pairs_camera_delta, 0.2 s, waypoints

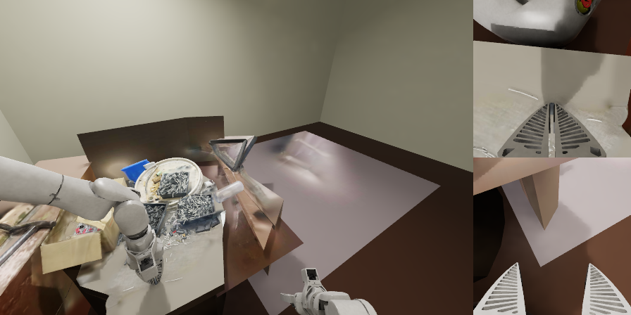R 243 551 756, -2 51 86, 100 2 1, 119. L -279 418 653, 0 87 49, -84 26 -47, 7. Base. Camera 698, 0 -87 -49

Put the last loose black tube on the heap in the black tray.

R: position x=+0 y=+1 z=+0 | L: position x=+1 y=-2 z=-1 rotation rx=-0.5 ry=+0.4 rz=-0.1 grip=-1 | base forward=+0 left=+0 turn_left=+0.1
